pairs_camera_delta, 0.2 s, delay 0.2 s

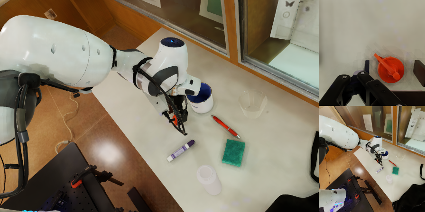R 64 48 846, 7 67 74, -46 -63 62, 68. Camera 730, -34 -53 -78

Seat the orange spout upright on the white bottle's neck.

position x=+7 y=+0 z=+6 rotation rx=+0.6 ry=+0.2 rz=-1.6 grip=-11
